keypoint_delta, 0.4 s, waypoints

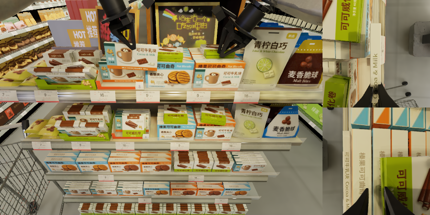R 205 164 541, -43 89 16, 1 -18 98, 20. L -87 131 495, 34 94 5, 0 5 -100, 6. Base. Head 0 36. Camera 281, 0 59 81, 100 0 0

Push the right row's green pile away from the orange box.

R498501501501501494501500503 L447486509501499504501499495 B500500500
